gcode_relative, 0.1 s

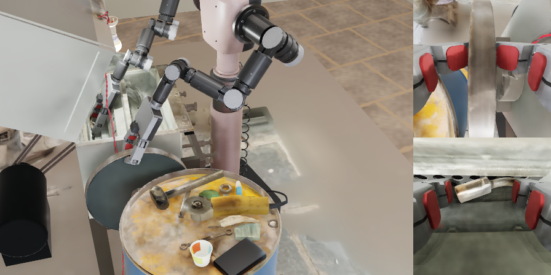R 587 -279 -114, 43 -19 -88, -28 -96 6, 106. L 619 279 82, 46 -12 -88, -24 -97 0, 12. Base. Head -10 60. Camera 1078 1781 1378, -38 -70 -61, -88 48 0

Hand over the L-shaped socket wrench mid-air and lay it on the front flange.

T1 G91 G1 X0.0 Y0.0 Z0.0 A0.1 B-0.1 C0.0 S106.0
T2 G91 G1 X0.0 Y0.0 Z0.0 A0.0 B0.0 C0.0 S10.9
